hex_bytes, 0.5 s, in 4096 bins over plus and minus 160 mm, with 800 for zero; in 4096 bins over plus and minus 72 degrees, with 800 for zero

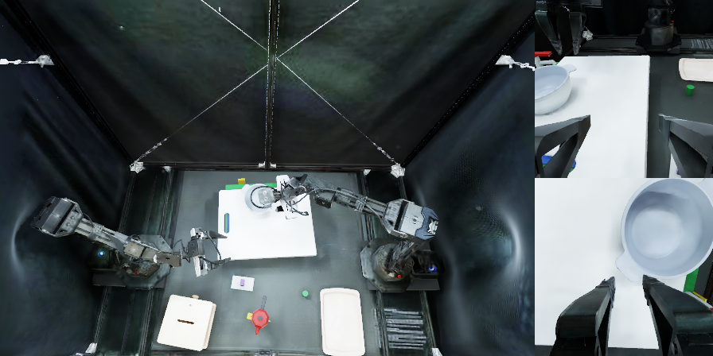R 53 1036 391, -38 92 2, -22 -11 97, 25. L -120 1031 235, 91 35 22, 20 9 -97, 66. Camera 1239, 2 90 44, 100 -2 0

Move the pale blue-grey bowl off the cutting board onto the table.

8EA7FC80F80080080099A800800800800800800000
